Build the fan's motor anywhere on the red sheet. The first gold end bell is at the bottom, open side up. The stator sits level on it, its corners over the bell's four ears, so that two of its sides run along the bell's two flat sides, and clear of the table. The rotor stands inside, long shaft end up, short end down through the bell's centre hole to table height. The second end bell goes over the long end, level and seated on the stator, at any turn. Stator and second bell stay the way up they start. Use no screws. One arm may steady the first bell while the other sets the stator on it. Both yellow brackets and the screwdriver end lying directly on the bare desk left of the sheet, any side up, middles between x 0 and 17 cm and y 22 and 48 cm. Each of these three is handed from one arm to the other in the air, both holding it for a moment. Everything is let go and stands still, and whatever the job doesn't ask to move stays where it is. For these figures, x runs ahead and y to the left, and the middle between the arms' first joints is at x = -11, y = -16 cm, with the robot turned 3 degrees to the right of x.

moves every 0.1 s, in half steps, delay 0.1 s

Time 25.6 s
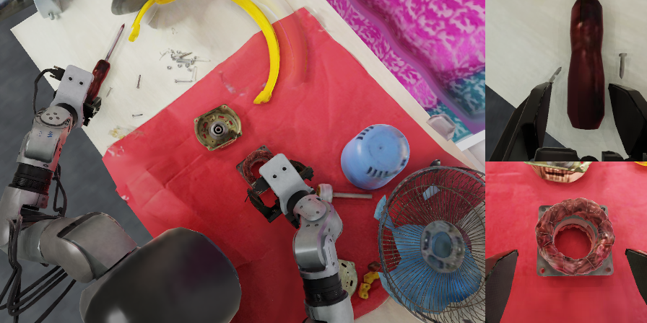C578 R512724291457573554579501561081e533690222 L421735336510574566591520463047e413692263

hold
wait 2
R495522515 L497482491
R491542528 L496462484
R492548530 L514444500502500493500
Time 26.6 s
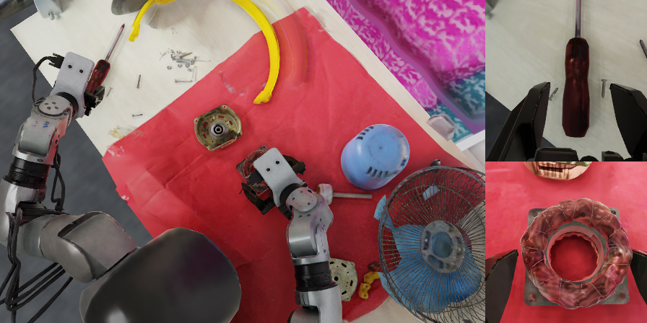C578 R509732295457572554579503561081e529692226 L428723340515571569592516463049e413691267

R503508503 L587456572504498472500
L573478563501500477500
L558494555500500483500
L537516545500500492500
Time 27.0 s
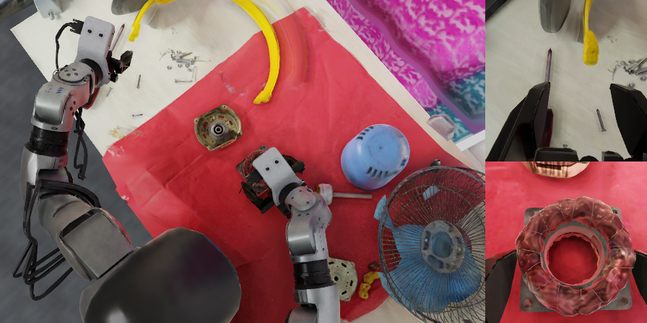C578 R509733296457572554580502561081e528692226 L442716352525565572593503465049e421691280

L527520540
L516524534
L516520532
L513516526
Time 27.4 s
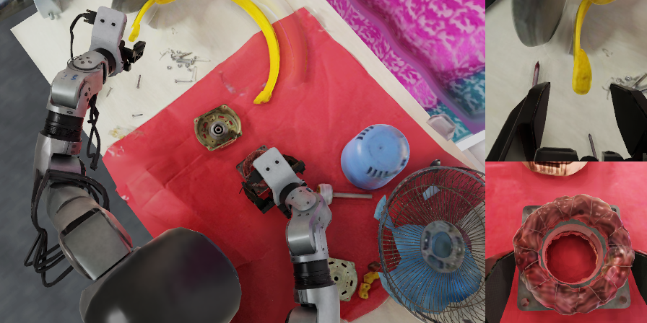C578 R510733296458573554580501561081e528692226 L446721359526565571594500465049e426691285

L512512522
L510502513
L508496509
L508492506
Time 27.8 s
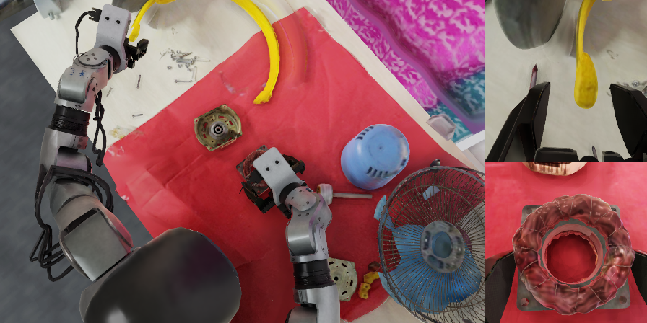C578 R510733296458573554580501561081e528692226 L447723361526565571594500465049e427691287

L508490506
L508490506
L508490506
L508490506
L508490506
L510490504
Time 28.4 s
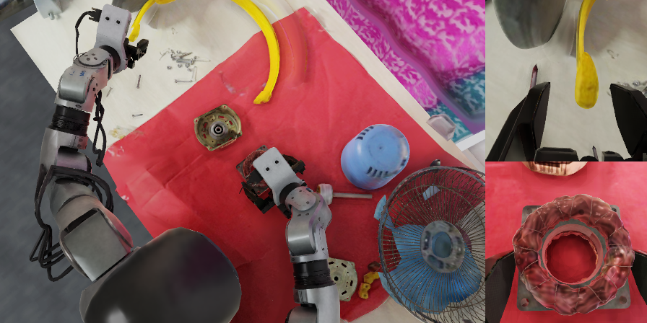C578 R510733296458573554580501561081e528692226 L447723361526565571594501465049e427691287

L508492503
L506494503
L506494503
L504496502
L504496502
L504496502
L504496502
L504496502
L504496502
hold
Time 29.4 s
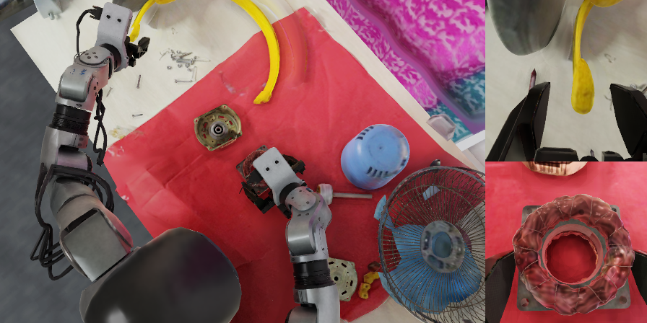C578 R510733296458573554580501561081e528692226 L448722362527564572594501465049e428691287

hold
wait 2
L500500500500500500460
L500500500500500500460
L500500500500500500464
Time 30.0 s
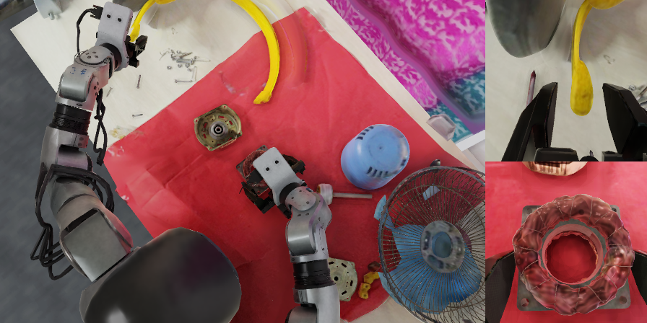C578 R510733296458573554580501561081e528692226 L448722362527564572594501465017e428691287

L500500500500500500483
hold
hold
hold
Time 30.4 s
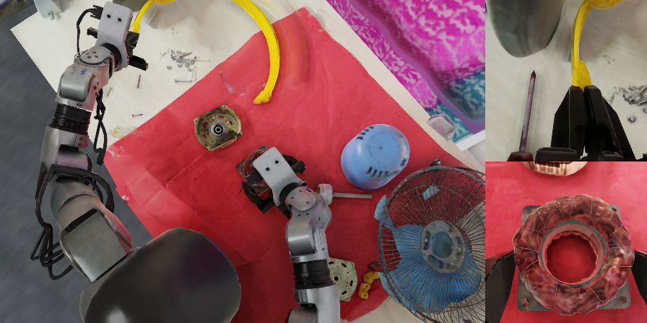C578 R510733296458573554580501561081e528692226 L448722362527564572593501465000e428691287

hold
L507500493500494500500
L516500488500488500500
L520500484499484499500
L522500482499484499500
L522500482499484499500
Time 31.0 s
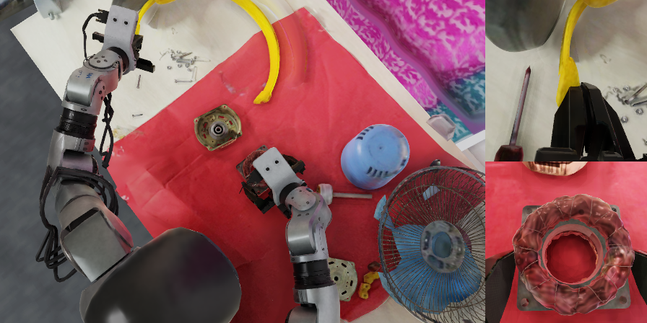C578 R510733296458573554580501561081e528692226 L451722360520564574596502472000e431694286

L522502482499484499500
L523500484500482500500
L523502484500482500500
L522502485500486500500
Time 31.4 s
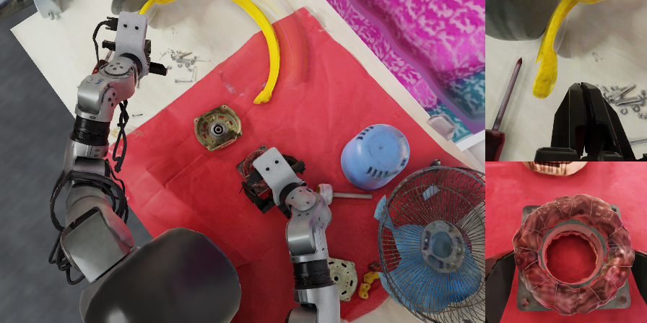C578 R510733296458573554580501561081e528692226 L454722358514564575598501481000e435698285

L517500486500488500500
L514500489499490499500
L513502490499492499500
L509504495
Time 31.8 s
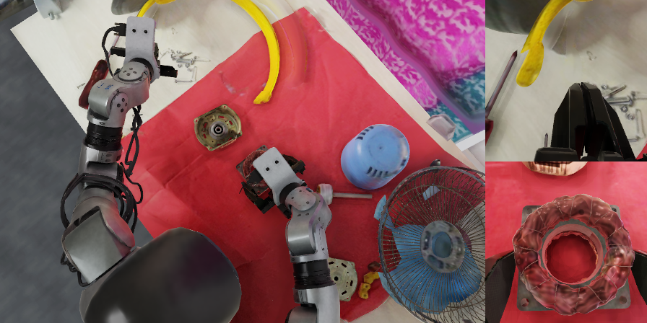C578 R510733296458573554580501561081e528692226 L457722356507564577599502489000e439701285

L507504496
L506502497
L507504496
L507504496
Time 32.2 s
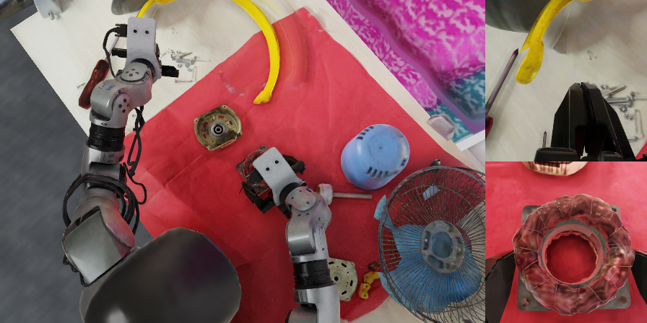C578 R510733296458573554580501561081e528692226 L457722356507564577599502490000e440701284

L507504496
L507504496
L506504497
L506504497
L506504497
L506504497
L506504497
L506504497
L506504497
L506502497
L504502499
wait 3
L493464484504518507540
L485428467508536514540
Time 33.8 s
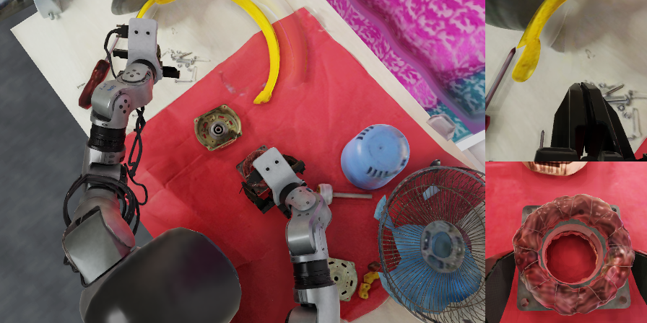C578 R510733296458573554580501561081e528692226 L458721355508564576599502488009e437700284

L467408465511550520534
L461412471511552520515
L435438498509544516500
L417456523510536510500
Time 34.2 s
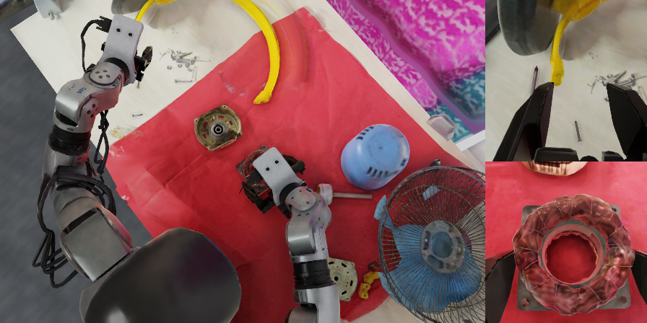C578 R510733296458573554580501561081e528692226 L450708350523563574590516459044e425691284

L409478559511528506500
L413490580514526506500
L451514585511520506500
L480538577507514510500
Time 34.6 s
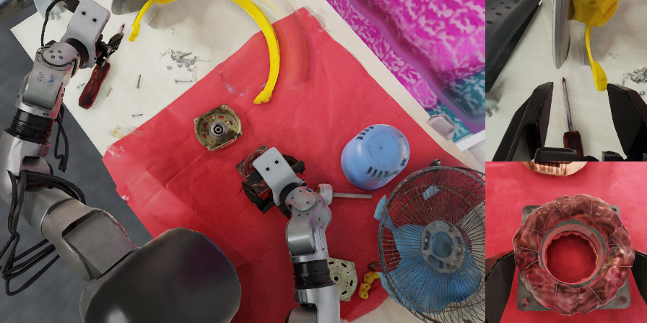C578 R510733296458573554580501561081e528692226 L438706359533560573582520447044e417681283

L500542558504506507500
L493542537500500508500
L491536525497498508500
L497528525498498507500
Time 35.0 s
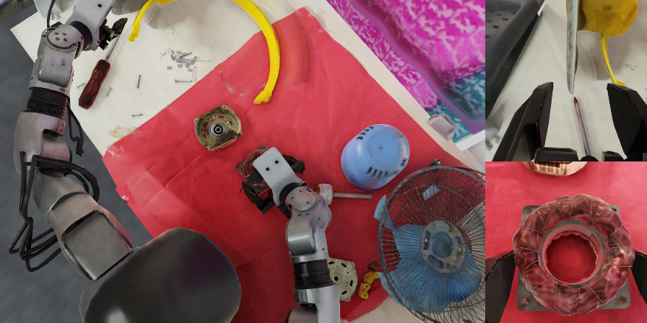C578 R510733296458573554580501561081e528692226 L440712369536559572579522443044e425680291

L495524524500498506500
L492524521500498506500
L490524512497498506500
L490520510497498506500
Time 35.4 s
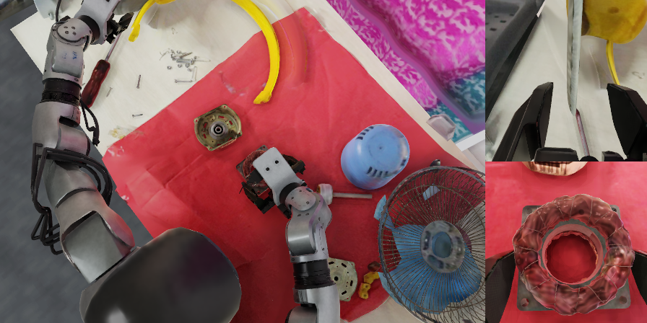C578 R510733296458573554580501561081e528692226 L442715373536558573579523443044e430680294

L487514504
L490508501
L490504498
L494500500
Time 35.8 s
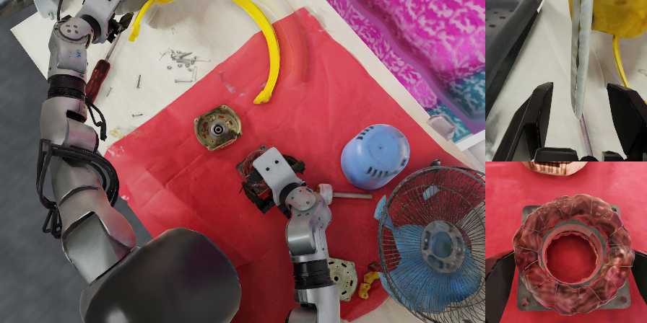C578 R510733296458573554580501561081e528692226 L441717374535560572579524443044e433680296

L494500500
L494502500
L494500500
L494500500
L494500500
L494500500
L494500500
L494500500
L494500500
L494500500500500500460
L494500500500500500460
L494500500500498500469
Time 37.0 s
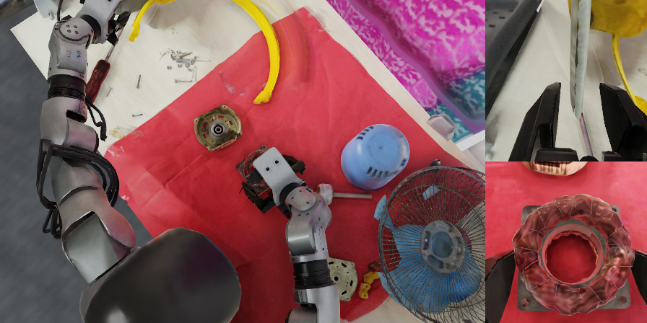C578 R510733296458573554580501561081e528692226 L441717374534560573579524443012e433680296

L499498501500500500489
L497498503501498501492
L496498501501498501492
L496498501501498501492
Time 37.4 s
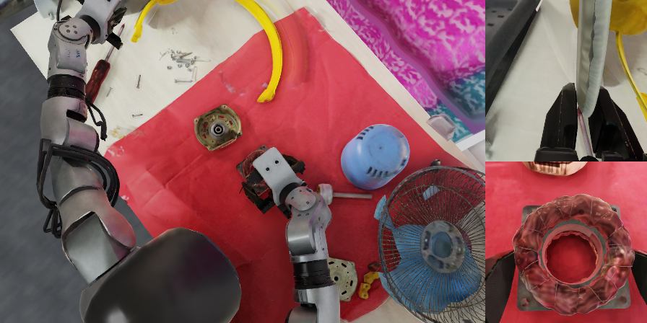C578 R510733296458573554580501561081e528692226 L441717374535560572579523443009e433680296

L500498494501492501492
L506498489501488501492
L513496482501484501492
L516496482500480500492
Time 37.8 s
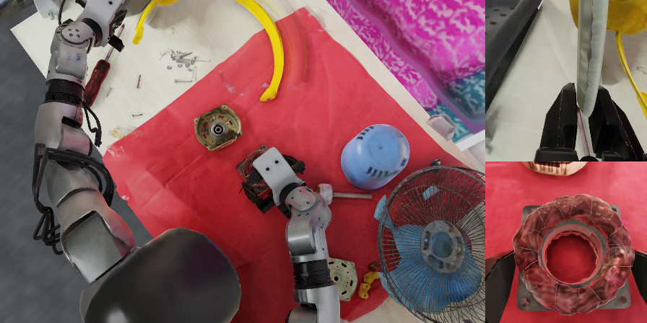C578 R510733296458573554580501561081e528692226 L442717373532560573580524445009e430682294

L515496481500480500492
L513498479500480500492
L512498480500482500492
L512498480500482500492
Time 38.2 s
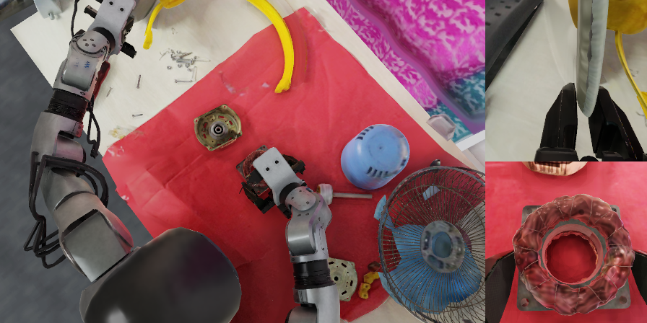C578 R510733296458573554580501561081e528692226 L446717368524560577586524455009e427685290

L507498485499482501492
L505498485499484501492
L500500489500486503492
L499498490501488501492
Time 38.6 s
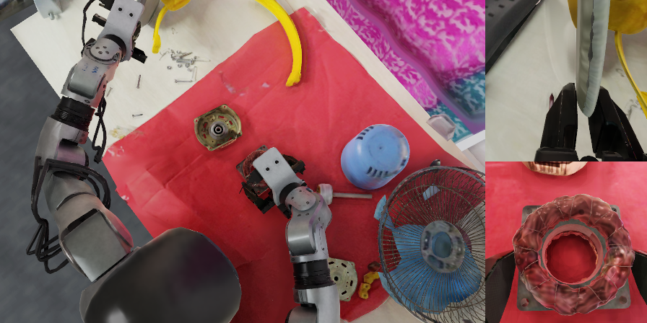C578 R510733296458573554580501561081e528692226 L449717366518560578589523461009e427687289

L496498496500492503492
L493498498500494503492
L492498500
L492498500
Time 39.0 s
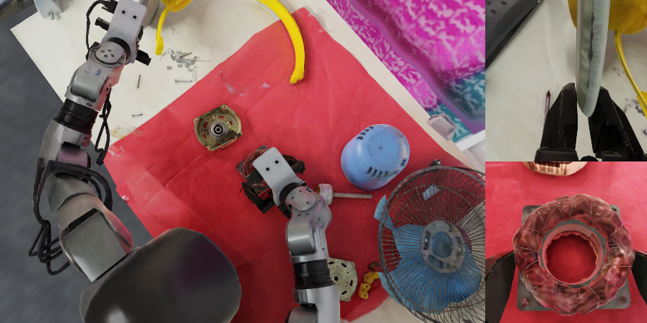C578 R510733296458573554580501561081e528692226 L449717365516560578590523463009e428689289

L491498503
L491498503
L490500501
L490498501
L491498503
L491498503
L490498501
L490498501
L491498503
R500500500500498500460 L491498503501498501532
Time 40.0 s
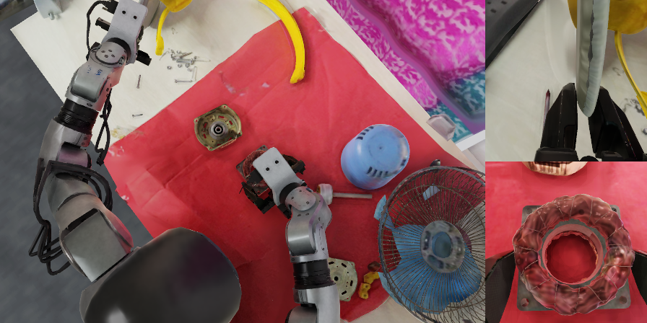C578 R510733296458573554580501561081e528692226 L449717365516560578590523463009e428689289

R500500500500498500460 L490498501501498501532
R501500501500500500460 L493498501501498501525
R501500501500500500460 L494496503500498500506
R500500500500500500460 L494496503
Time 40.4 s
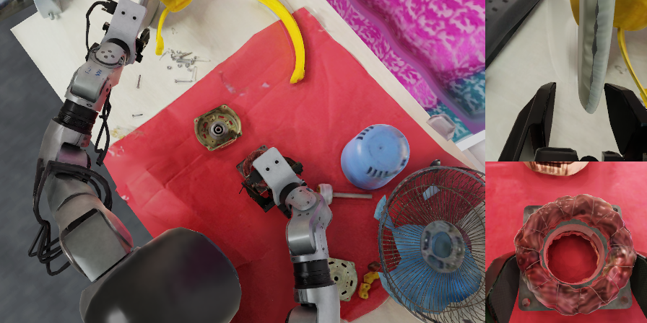C578 R509733296457573554579502561071e528692226 L449718365515561578590524464039e427689288

L494496503
L496496504
R500478503 L492480483
R498458504 L488464462
R498424535501504499490 L487448446
R491390569507508502490 L493444443
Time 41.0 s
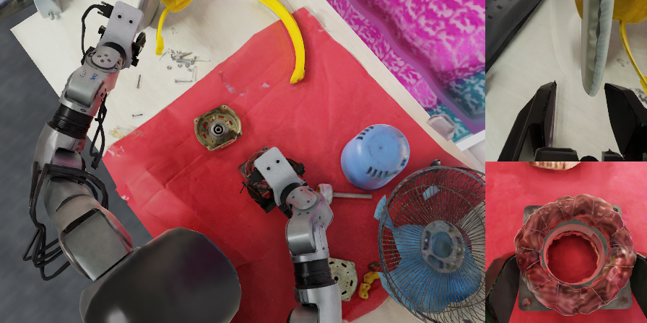C578 R511732295460576552580502560071e528690228 L447715361514561578590526464039e425689286

R473388597508512503490 L493442440500510492500
R466412598504518504490 L493444435496522484500
R437464582501520504490 L509452431492536480500
R415498567503520503490 L530456430491544479500
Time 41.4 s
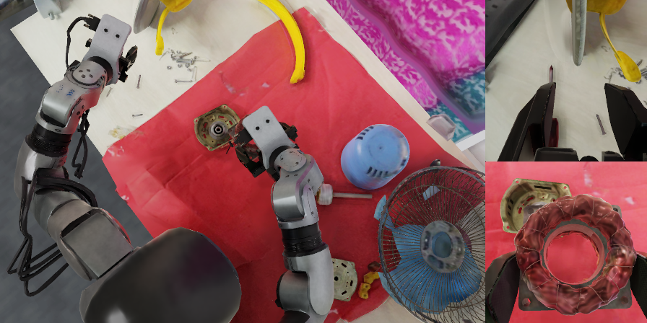C578 R505715310463574556584500555071e523681240 L446708349523563575588520456039e419688281

R414524537501516501490 L547468433489550483500
R430526522504514499490 L554478435489552486500
R466518513507510499490 L552484442490548487500
R487512510506504497490 L549488448492542488500
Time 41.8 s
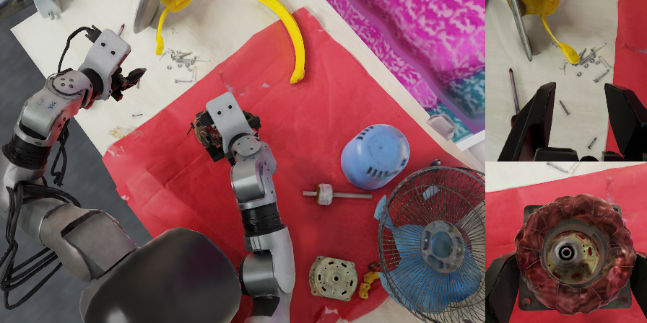C578 R489721315466575557589504546071e510681246 L454704336552565556570506429039e413683276

R498498513509500497490 L538488459495532491500
R495490513509498497490 L529492467494526494500
R491486511510496499490 L515494483497514497500
R493486510507496499490 L506494494
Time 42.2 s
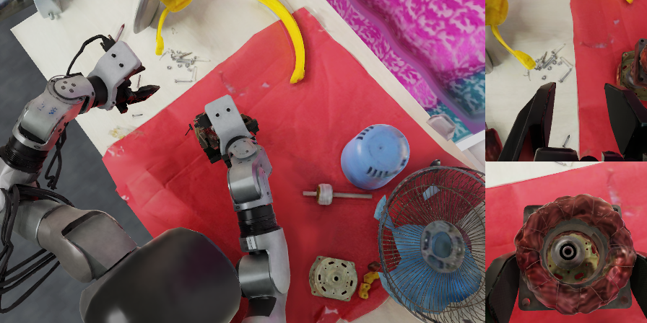C578 R490723315468575558590503544071e509682246 L460703330562564545558501418039e412681275

R493486510507496499490
R493484510507496499490
R493484510509496497490 L496498501
R491482511509496497490 L496498501
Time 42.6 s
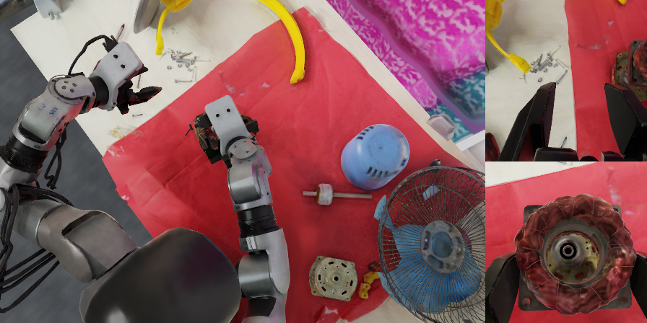C578 R490723315469575558590504544071e509682246 L461703330563564543556500417039e411681275

R491482511509496497490 L496498501
R494484511507496499490 L494498503
R494484511507496499490 L494498503
R493484510507496499490 L496498501
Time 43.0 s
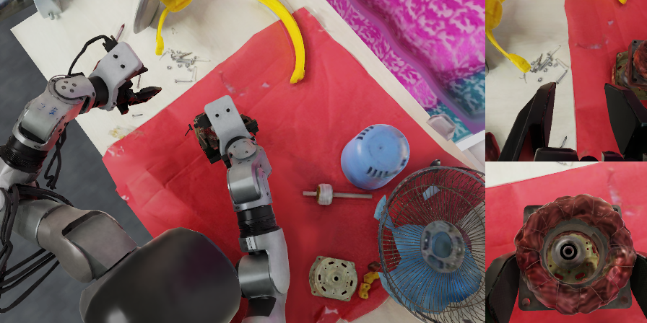C578 R490723315469575558590503544071e509682246 L461703330563564543556500417039e411681275

R491482511510496499490 L497498503
R491482511510496499490 L497500503
R491482511507496499490 L497500503
R494484511507496499490 L496500501
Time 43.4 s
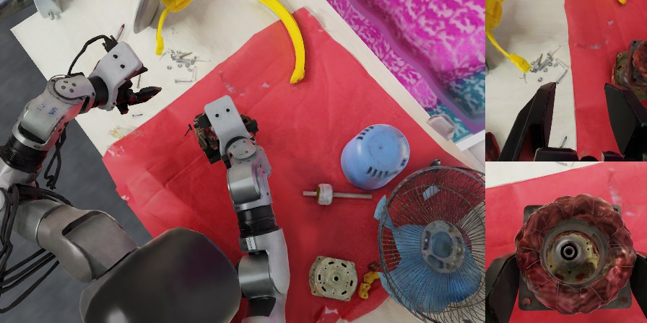C578 R490723315468575558590503544071e509682246 L461703330563564543556500417039e411681275

R496486510507496499490
R493484510507496499490 L497500503
R493484510507496499490
R493484510507496499490 L497500503
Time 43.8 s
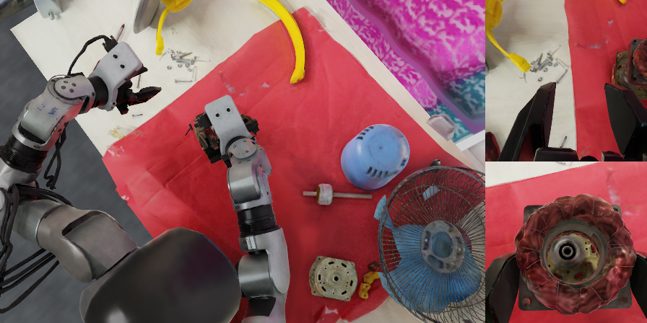C578 R490723315469575558590503544071e509682246 L461703330563564543556500417039e411681275

R493484510507496499490 L497498503
R488486514508496500490
R485488517510496502490
R485494519510496502490
R487498518511496500490
R490504515510496499490
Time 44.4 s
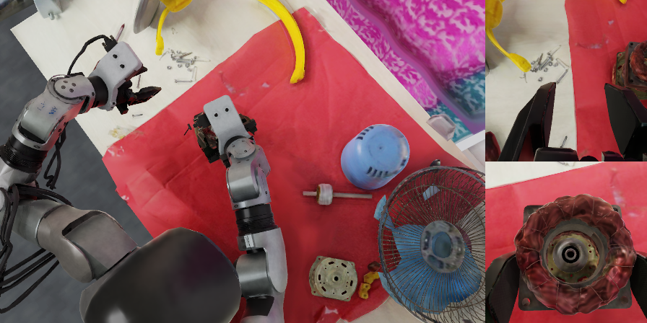C578 R489725316468575558590504544071e508682246 L461703330563564543556500417039e411681275

R493506513510496499490
R494508511507496499490
R493508510507496499490
R493504510507496499490
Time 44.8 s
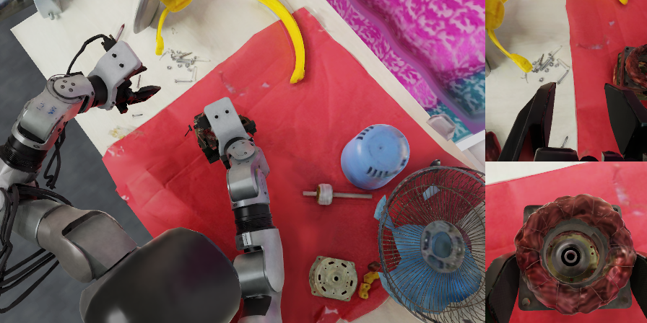C578 R489728316468574559590504544071e507682246 L460703330563564544557500418039e411681275

R493498513509494497490
R493494510509494497490
R493492507506496497490
R494492506
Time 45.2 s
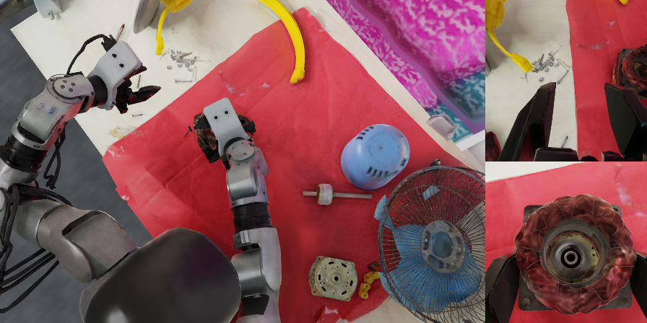C578 R488729317467573560589503545071e506681246 L460703330563564544557500418039e411681275

R496492504
R494492506
R494492506
R494492506
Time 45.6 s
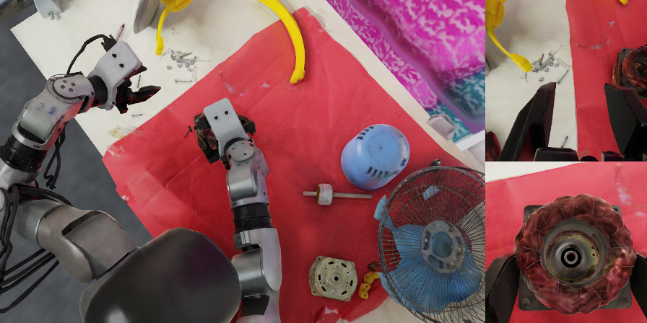C578 R488729317467573560589503545071e506682246 L460703330563564544557500418039e411681275

R494492506
R496492504
R494492506
R494492506
R494492506
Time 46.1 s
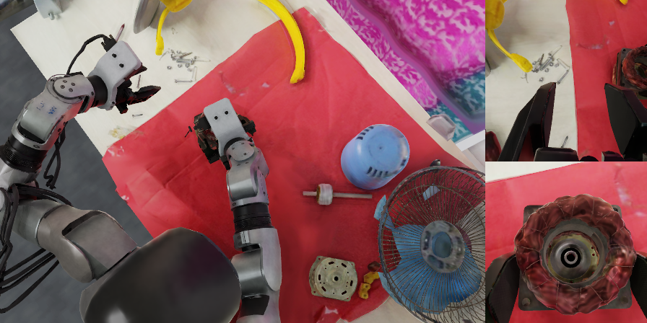C578 R488729317467573560589503545071e506682246 L460703330563564544557500418039e411681275

R494492506
R496492504504496499514 L500500500500500500524
R494492506504496499512 L500502500500500500524
R494492506504496499510 L500502500500500500515
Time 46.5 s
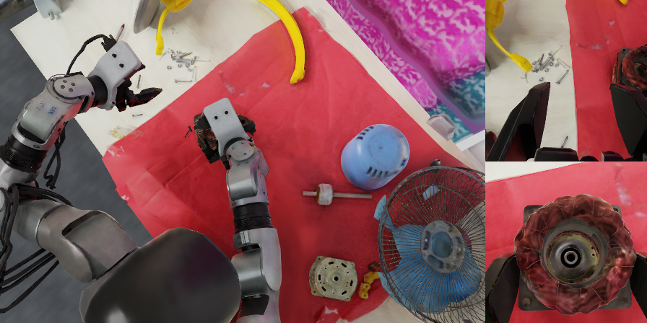C578 R488729318467572561589503545075e506681246 L460703330563564544557500418055e411681275

hold
hold
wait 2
R505478487
R511456476
